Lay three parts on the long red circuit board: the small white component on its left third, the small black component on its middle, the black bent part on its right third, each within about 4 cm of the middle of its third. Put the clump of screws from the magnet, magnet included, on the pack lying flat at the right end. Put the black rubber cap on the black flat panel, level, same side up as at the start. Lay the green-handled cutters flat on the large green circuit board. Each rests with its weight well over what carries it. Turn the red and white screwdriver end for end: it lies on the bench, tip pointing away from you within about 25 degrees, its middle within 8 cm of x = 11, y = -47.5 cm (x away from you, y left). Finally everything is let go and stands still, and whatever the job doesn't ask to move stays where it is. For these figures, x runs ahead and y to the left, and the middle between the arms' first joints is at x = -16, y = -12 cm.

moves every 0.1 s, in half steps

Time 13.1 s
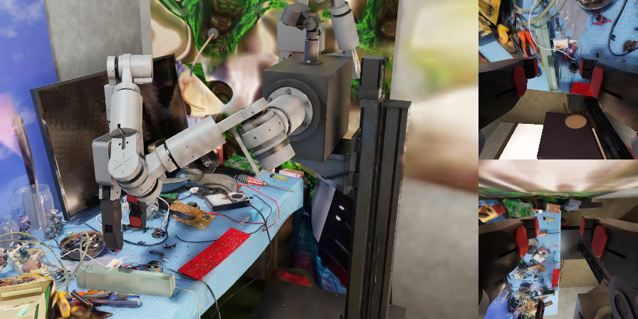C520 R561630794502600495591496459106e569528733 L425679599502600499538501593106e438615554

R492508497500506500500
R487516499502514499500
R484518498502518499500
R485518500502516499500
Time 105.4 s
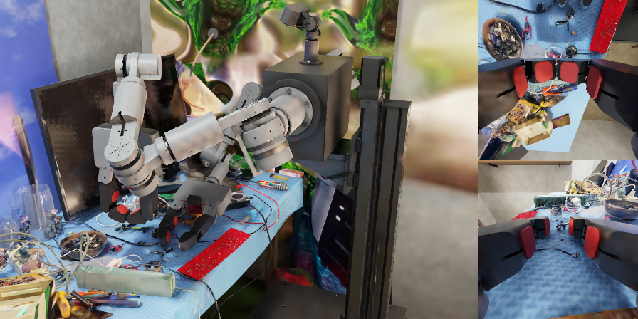C520 R450711646463527411408499539057e515622766 L427679608500600500592500462000e436607554

R500500500500500500507
R501500502500500500519
hold
R500500500500500500513
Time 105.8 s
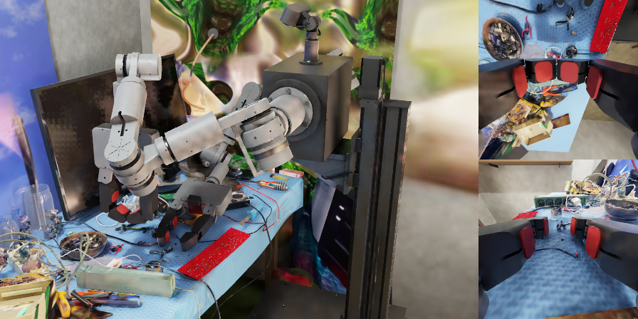C520 R450711646463527411408499538064e515622766 L427679608500600500592500462000e436607554

R499500498500500500511
hold
R500500500500500500517
hold
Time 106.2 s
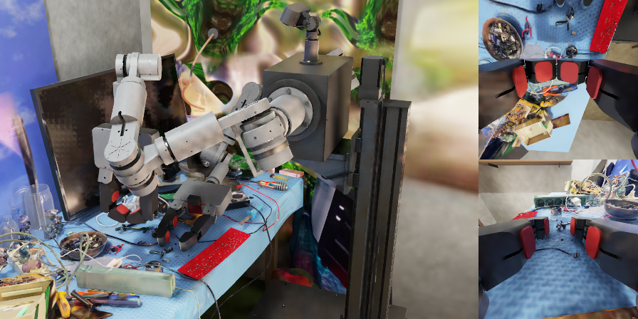C520 R450711646463527411408500539057e515622766 L427679608500600500592500462000e436607554

R500500500500500500505
R502500499500500500514
hold
R500500500499500498513
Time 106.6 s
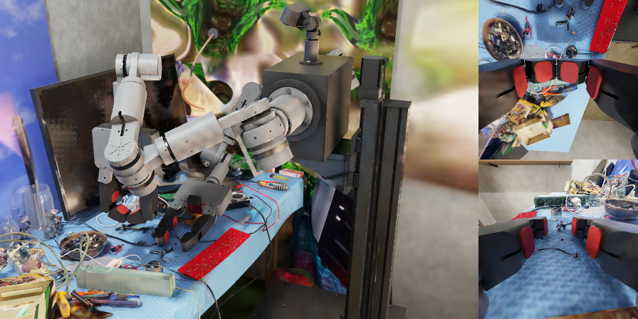C520 R450711646463527411408500539067e515621767 L427679608500600500592500462000e436607554

hold
hold
R502500499500500500519
hold
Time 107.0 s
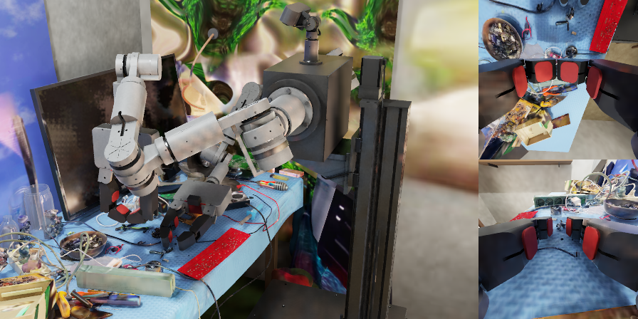C520 R450711646463527411408500539056e515621766 L427679608500600500592500462000e436607554

R498500501500500500516
hold
R502500499500500500505
R500500500500500500511
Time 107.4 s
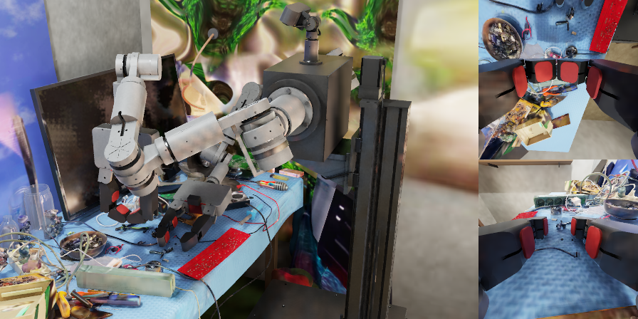C520 R450711646463527411408500539055e515621766 L427679608500600500592500462000e436607554

hold
R500500500500500500515
hold
R500500500500500500513
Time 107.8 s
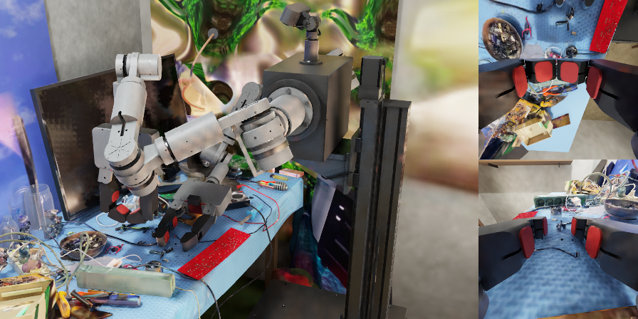C520 R450711646463527411408500539066e515621766 L427679608500600500592500462000e436607554

hold
hold
R500500500500500500519
hold
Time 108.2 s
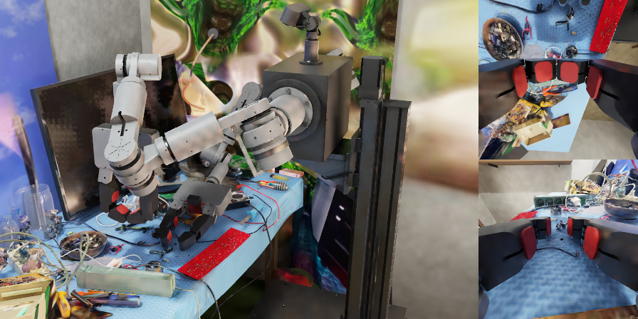C520 R450711646463527411408500539059e515621766 L427679608500600500592500462000e436607554

R502500499500500500513
hold
hold
R500500500500500500517
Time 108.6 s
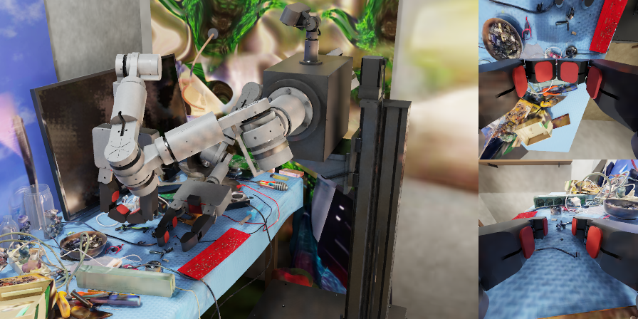C520 R450711646463527411408500539061e515621767 L427679608500600500592500462000e436607554

hold
R500500500500500500510
hold
hold
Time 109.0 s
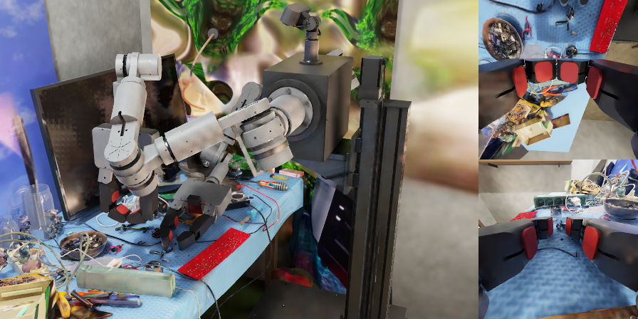C520 R450711646463527411408500539055e515621767 L427679608500600500592500462000e436607554

R498500501500500500519
hold
R500498500500500500512
hold
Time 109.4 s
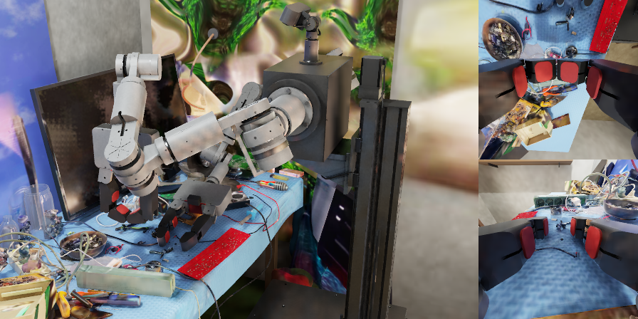C520 R450711646463527411408500539057e515621767 L427679608500600500592500462000e436607554

hold
R500502500500500500516
hold
R498498501500500500510
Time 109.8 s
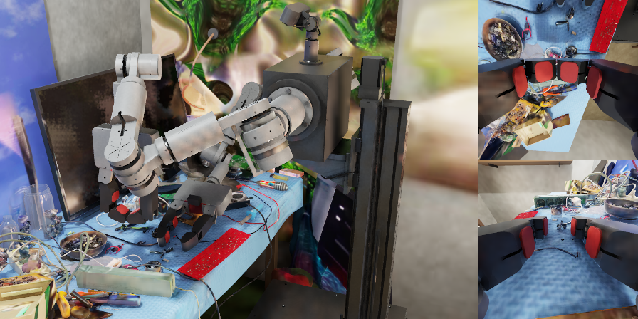C520 R450711646463527411408500538067e515621767 L427679608500600500592500462000e436607554

hold
hold
R500500500500500500515
hold
